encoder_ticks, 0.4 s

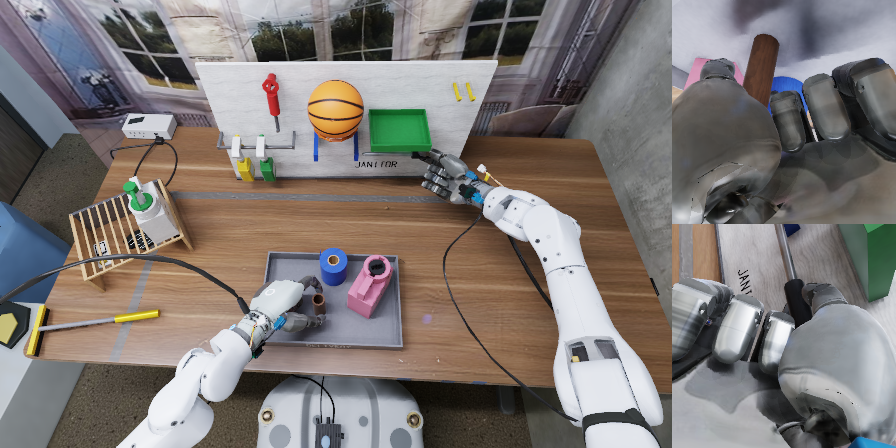R joints -17 -29 -22 -57 72 -40 4, 769 -186 179, 45 87 18, -34 -1 94, 12, tips -51 -150 231, -54 -176 236, -27 -138 139, -6 -140 136, 14 -147 129. L joints 71 46 26 -129 31 22 -14, 428 53 53, 9 -48 -87, 99 15 2, 49, tips -65 126 239, -64 186 239, -27 136 142, -7 138 139, 12 145 130. Camera 152 3 853, 52 1 -85, 2 -100 -1
1857,1717,1800,1399,2863,1593,2090,12,-51,-150,231,-54,-176,236,-27,-138,139,-6,-140,136,14,-147,129,2856,2568,2341,586,2398,2303,1893,49,-65,126,239,-64,186,239,-27,136,142,-7,138,139,12,145,130

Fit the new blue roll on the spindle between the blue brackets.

1857,1717,1800,1399,2863,1593,2090,0,-51,-149,231,-54,-176,236,-27,-138,139,-6,-140,136,14,-147,129,2914,2609,2266,497,2403,2324,1911,70,-67,120,239,-68,195,239,-27,136,142,-7,138,139,12,145,130
